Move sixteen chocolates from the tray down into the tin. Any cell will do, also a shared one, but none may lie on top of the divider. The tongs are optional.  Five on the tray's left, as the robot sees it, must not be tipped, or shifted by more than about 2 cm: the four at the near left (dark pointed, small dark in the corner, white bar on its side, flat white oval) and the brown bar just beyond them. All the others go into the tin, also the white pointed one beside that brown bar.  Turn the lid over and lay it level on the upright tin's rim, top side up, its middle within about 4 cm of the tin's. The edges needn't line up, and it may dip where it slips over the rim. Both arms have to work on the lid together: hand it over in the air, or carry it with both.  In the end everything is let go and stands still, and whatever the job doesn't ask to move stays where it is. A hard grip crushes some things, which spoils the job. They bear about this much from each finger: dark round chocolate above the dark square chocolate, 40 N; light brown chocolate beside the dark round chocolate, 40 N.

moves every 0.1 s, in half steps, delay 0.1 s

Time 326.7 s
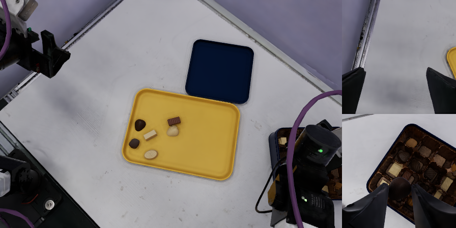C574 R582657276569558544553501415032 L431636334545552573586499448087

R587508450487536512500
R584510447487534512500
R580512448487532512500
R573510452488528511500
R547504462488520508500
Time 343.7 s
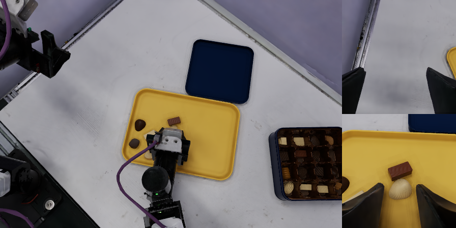C574 R499685293517524596599499483045 L431636334545552573586499448087

R506510500
R506508500
R506504500
R504502499
R504504499
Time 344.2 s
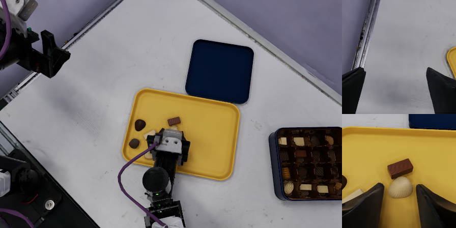C574 R499687293517524596599499483045 L431636334545552573586499448087

R506504497
R506502497
R506502497
R506504497
R506504497
R506504497
R506502497
R506504497
R506504497
R506504497
R506504497
R506502497
R506504497
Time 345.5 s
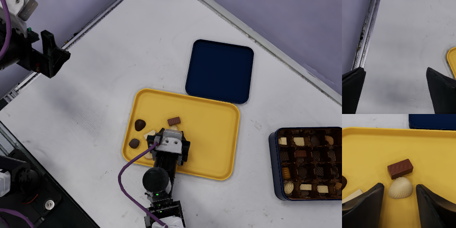C574 R499687293517523596599499483045 L431636334545552573586499448087

R504502499
R503502497
R503504497
R503504497
R501502499
R503502497
R501504499
R501502499
R503504497
R501504499
R503504497
R501502499500502500483
R501502499500502500483
R501504499500502500487
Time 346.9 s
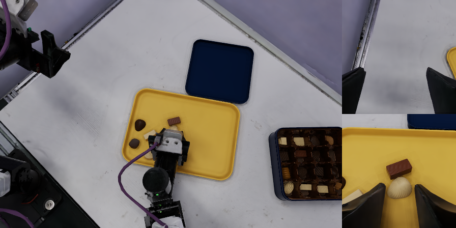C574 R499687293517523596598499482037 L431636334545552573586499448087

R501504499497502500495
R501504499497502500495
R501504499497502500495
R501474499497502500505
R501446499
R501418499
R501392499497504500500
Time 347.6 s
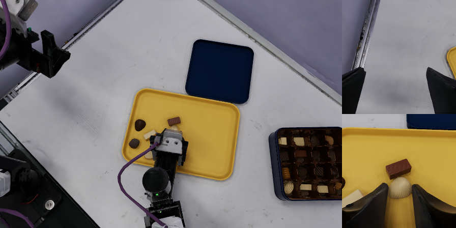C574 R499687293518524595598498482033 L431636334545552573586499448087

R507372502500508503500
R511368503500512503500
R534382501497516503500
R552398498494518505500
R575420490491522505500
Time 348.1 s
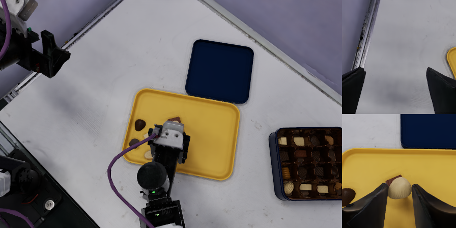C574 R501671293522526594598497478033 L431636334545552573586499448087

R592434488493524507500
R607440486493526507500
R607442486495526507500
R601436488495524507500
R597432490498524507500
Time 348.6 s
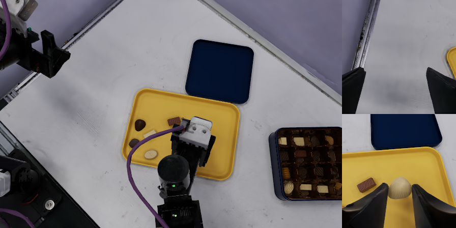C574 R517667290533534588594496466033 L431636334545552573586499448087

R597430490498524507500
R597430487500526508500
R598432485498526510500
R597432484498526510500
R598434483497526508500
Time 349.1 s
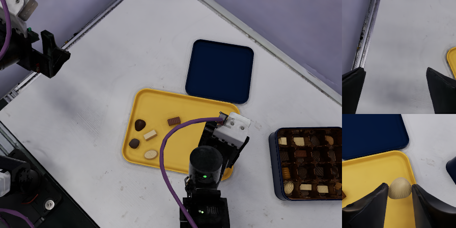C574 R534663288544540580588496453033 L431636334545552573586499448087

R597434481497526508500
R596440480497526508500
R597446478498528510500
R597458478495528510500
R599468477495528510500
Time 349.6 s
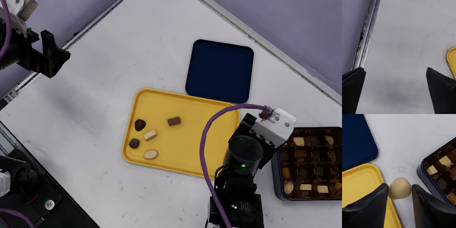C574 R552658286554545571580497441033 L431636334545552573586499448087

R599480477493526510500
R597498476491526511500
R597506476488526511500
R594506475490524512500
R596502477492524512500
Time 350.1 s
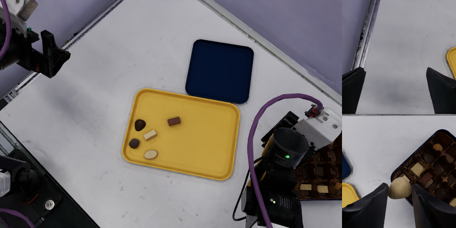C574 R570656283562550560570498429033 L431636334545552573586499448087

R594498475494524511500
R593498477494522511500
R590500477494520511500
R590502477495518513500
R589502475495518513500
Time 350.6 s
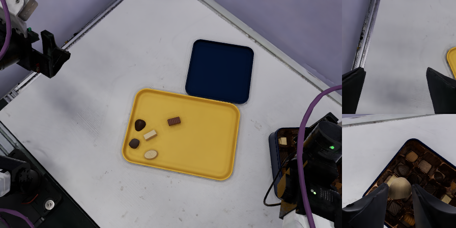C574 R588658281568555549560497420033 L431636334545552573586499448087

R584504476495516513500
R576504479497514511500
R549502482498508510500
R536508486500506508500
R529512487501504507500
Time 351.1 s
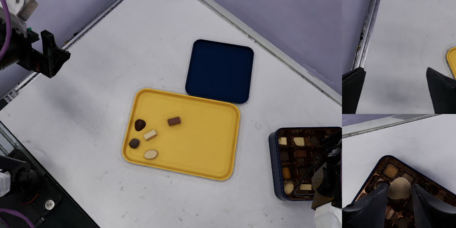C574 R603662278570559541552497415033 L431636334545552573586499448087

R524504494503504506500
R524508494
R523502495
R518496499
R517496501506502500500
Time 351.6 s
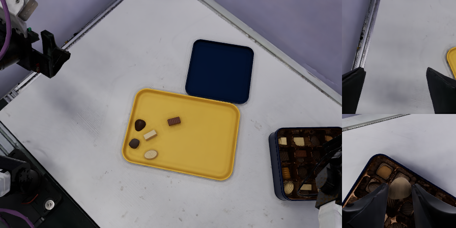C574 R605667276568562538552496414033 L431636334545552573586499448087

R517500501506502500500
R516502499
R514504498
R513508496
R512510495
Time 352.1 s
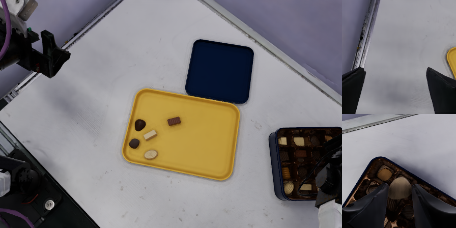C574 R606668277569561539551497414033 L431636334545552573586499448087

R510514493
R510510493
R510506493
R510500493
R510500493
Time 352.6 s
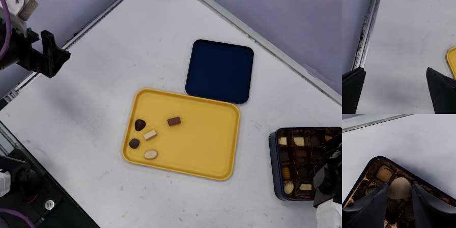C574 R606669277569561539551497414033 L431636334545552573586499448087

R510500490
R510500490
R510500490
R509498492
R510498493
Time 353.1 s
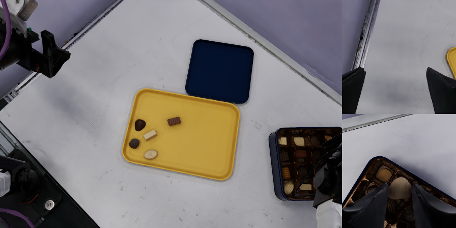C574 R606670277569561539551497414033 L431636334545552573586499448087

R510498493
R510498493
R510498493
R510498493
R507498493
R504496496
hold
R497496503
R499496501
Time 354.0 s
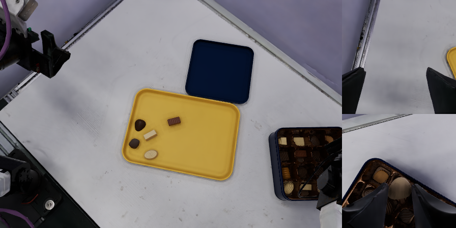C574 R608670276569561539551498414033 L431636334545552573586499448087

R499496501
R499496501
R499496501
R499496501
R499496501
R499496501
hold
R497506503
R497514503500498500500
R497520503
R497526503
R497526503
R500528503
R500528503
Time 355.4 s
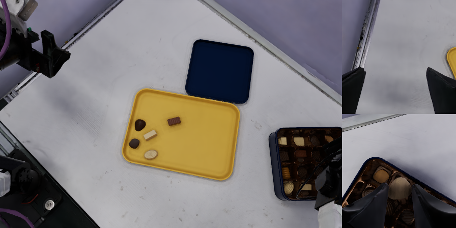C574 R607672276569561540551499414033 L431636334545552573586499448087

R499526501
R499524501
R499522501
R499516501
R499514501
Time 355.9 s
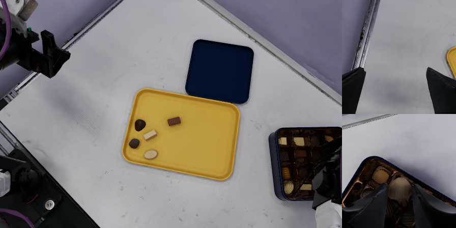C574 R607674276569561540551499414033 L431636334545552573586499448087

R497512500
R497512500
R497512500
R497512500
R497512500
R497512500
R497508500
R499504501
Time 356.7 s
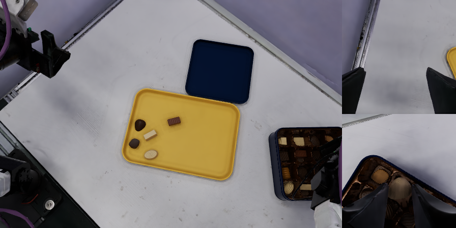C574 R607676276568561540551499414032 L431636334545552573586499448087

hold
hold
hold
R499498501500498500514
R499498501500498500506
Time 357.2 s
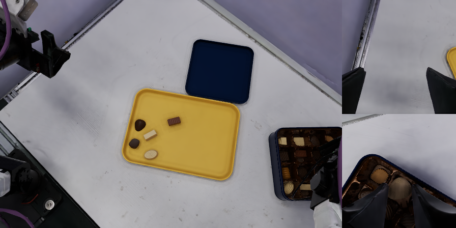C574 R607677276568561540551499414033 L431636334545552573586499448087

hold
R500498500500500500495
hold
hold
hold
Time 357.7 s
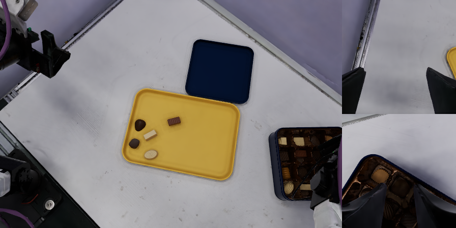C574 R607676277568561540551499414038 L431636334545552573586499448087

R501468501504500496500
R503438503509500492500
R503410503515500489500
R503382503518500487500
R499354501518500487500
R493334501516500488500
R473338495513500491500 L525510504499498501460
R458348487510500493500 L553520508497496503460
R430374477509500498500 L577530513494494503460
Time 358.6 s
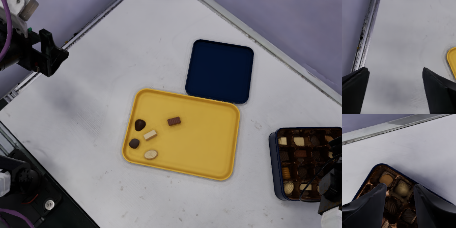C574 R607662277570556544552502414038 L433637334545552572585499448062

R412394475508500500500 L581534520494488503480
R401424469517500509500 L574530527496480501484
R399446465522500518500 L571522530500476500494
R402460465529498525518 L574512533501474499500
R403456475538496530518 L576502536503474497500
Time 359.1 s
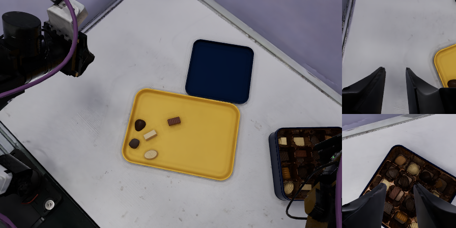C574 R591651273566557549554509416040 L450647334542561567585500447028

R400452483545492534513 L579498539504474496500
R398446493552490536500 L581500537503474497500
R400442497555488536500 L581506531501474499500
R402442500557488538500 L582508530500474497500
R404444502557488538500 L581510529500474497500
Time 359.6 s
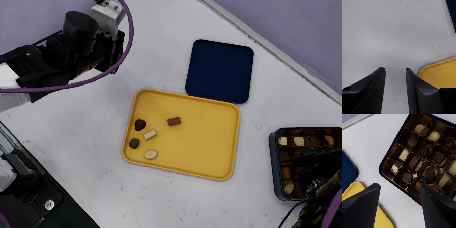C574 R574651267552559561551536422056 L466653338534564569589501455028

R405444503557486538500 L580512527499474499500
R405444503557486538500 L578514526497474500500
R405442503557486538500 L576518520496476501500
R408440503558486539500 L572524516494476503500
R408438503558486539500 L567528514493478504500
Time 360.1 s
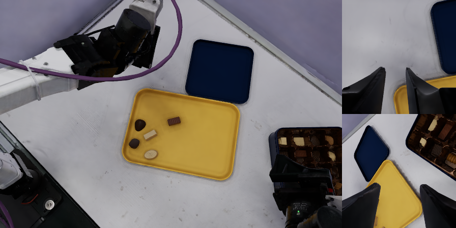C574 R558650264535552578542565437056 L484657342528566570593499463028

R408438501558486539500 L569528513491478505500
R407438499557486538500 L569530513491478505500
R405436498557486538500 L569532510493478507500
R404432496558486536500 L566534507493480507500
R405430495558486536500 L556540505493482510500
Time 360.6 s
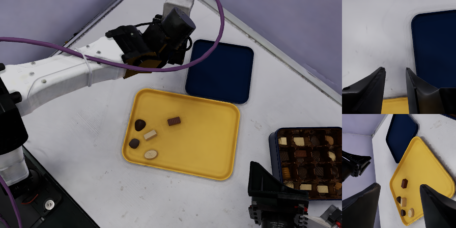C574 R542649262520538590526587458056 L502663346523569568596497471028

R408430492557488535500 L547544503493482510500
R435430497546492526500 L521534499495486510500
R445430496542494521500 L506538497497486508500
R453430497538494517500 L497536494497488508500
R462442494531496513500 L499526499500490506500
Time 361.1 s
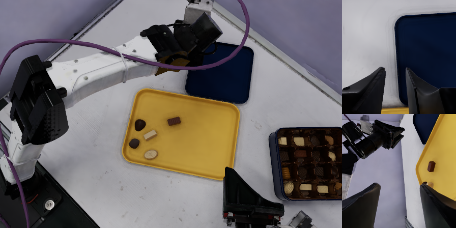C574 R528647261509521597510597478056 L511671347518573566597498476028

R465450492526498511500 L500528500500492506500
R472452493525500509500 L497528497503492506500
R476458492522500507500 L497522497503492506500
R479460492520500506500 L499522499504494504500
R483462494518502505500 L499524499504494504500
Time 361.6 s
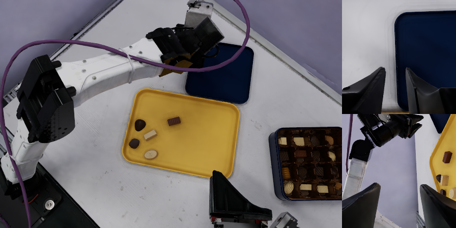C574 R521644260505512599504599488056 L511675347515574565598498479028

R485466495515502505500 L497522500504494504500
R483468494515500505500 L496526498504494504500
R485470495515500505500 L494530497503496506500
R486472494514502503500 L492532497503496506500
R485474495513502505500 L492532497503496506500
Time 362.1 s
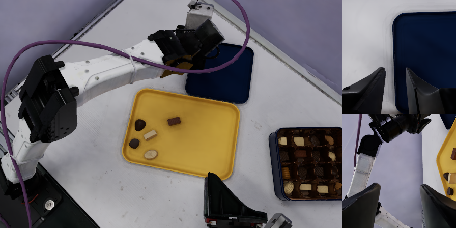C574 R518642259504507600501600493056 L512677348516574566598498479028

R490478495508502503500 L490528495503496506500
R496480496508502503500 L492524497503496506500
R500480497507502502500 L492520497503496506500
R500480497507502502500 L492516497503496506500
R500482497506502500500 L492518497503496506500
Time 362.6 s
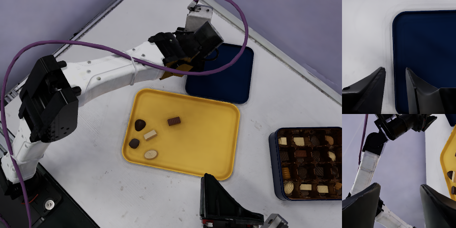C574 R517642259504506600500600494056 L512678348516574566598497479028

R500482497506502500500 L490518495501496507500
R500482497506502500500 L490518495501496507500
R500482497506502500500 L490518495501496507500
R500482497506502500500 L490518495502496509500
R499482499506502500500 L490518495502496509500
R497484497506500500500 L490518495501496507500
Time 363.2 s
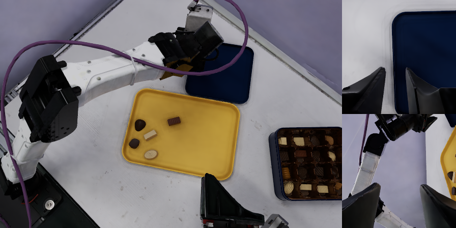C574 R517641259505505600500600495056 L512679348516573566598497479028

R497488497 L490516495501496507500
R499492499 L490514495501496507500
R499494499 L490514495501496507500
R499494499 L490514495501496507500
R499494499 L490514495501496507500
R499494499 L490514495501496507500
R499494499 L490514495501496507500
R499496499 L492512494503496506500
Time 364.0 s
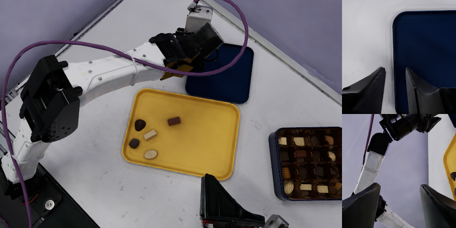C574 R517640259505504600500600496056 L512679348515573566598498480028

L493508495
L492504497
L492504500
L492504500
L493504498
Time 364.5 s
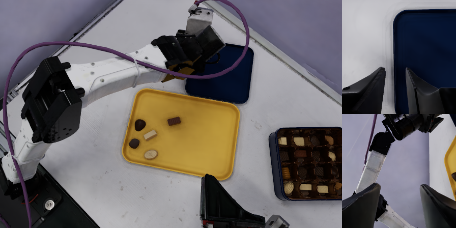C574 R517639258505503600500600497056 L512680347514573567598499481028

L493504498
L492510497
L490516495
L490522495
L494520497
L500516500
L503516503
L503518503
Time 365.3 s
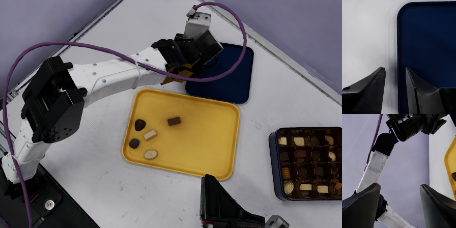C574 R517639258505503600500600497056 L510684346512574566598501481028

L503520503
L501520501
L501522501
L501518501
L501516501
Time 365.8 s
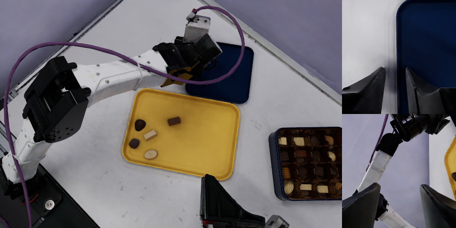C574 R517639258505503600500600497056 L510687346512574566598501481028

L501512501
L501510501
L500510500
L500510500
L499510499
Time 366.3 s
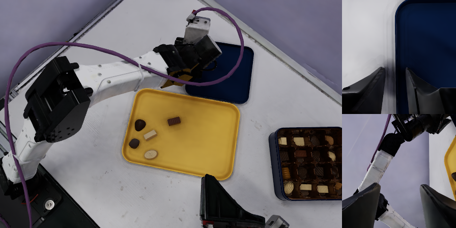C574 R517639258505503600500600497056 L511688347513573567598500481028

L499510499
L499510499
L497510497
L499510499
L499510499
L497510497
L497510497
L497510497
L497510497
L497510497
L496510498
L496510498
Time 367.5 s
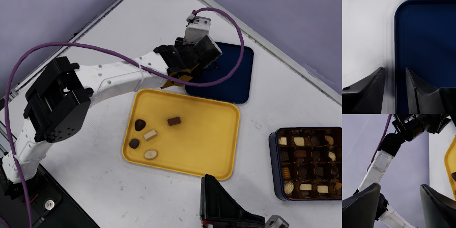C574 R517639258505503600500600497056 L511688347513572568598500481028

L497510497
L497510497
L496510496
L496510498
L496510498
L497510497
L497510497
L497510497
L496510498
L496510496
L496510498
L496510496
L496510496
L494508497
L494510497
L496510496497502503472
L494510497497502503472
L494510497497502503483
L493510495
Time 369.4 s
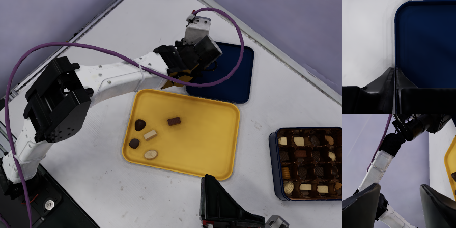C574 R517639258505503600500600497056 L511688347513572568598499482003

L493510495
L493510495
L493480495
L493452495
L494422497
L494396497
L497374497
L496364498
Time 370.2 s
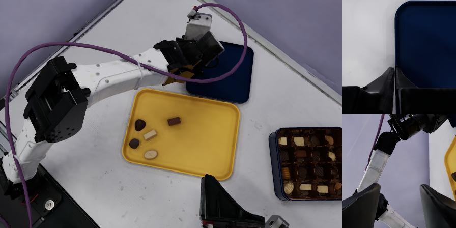C574 R517639258505503600500600497056 L511684347511574567598502482002

L500352497500510494499
L500344497500518492499
L495342488502526490499
L492336483502532487499
L496354487503526486499
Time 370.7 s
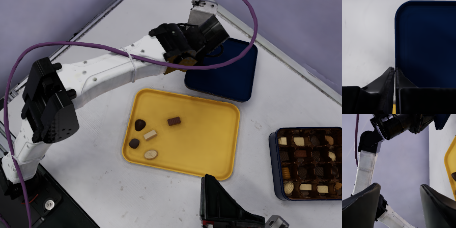C574 R517639258505503600500600497056 L511670345513576564597505475002

L495356480503530483499
L491362473503532483499
L481366455501538483499
L473366444501540483499
L469376436501540483499
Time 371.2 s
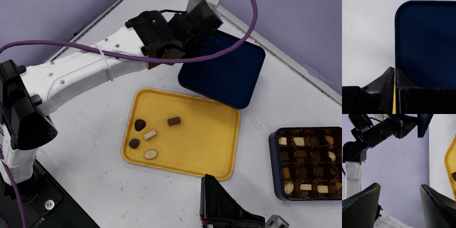C574 R517639258505503600500600497056 L509655340525576559592501460002

L471390437501538483499
L481418453501530486499
L485432460502526487499
L489440461502522487499
L491446467502520487499
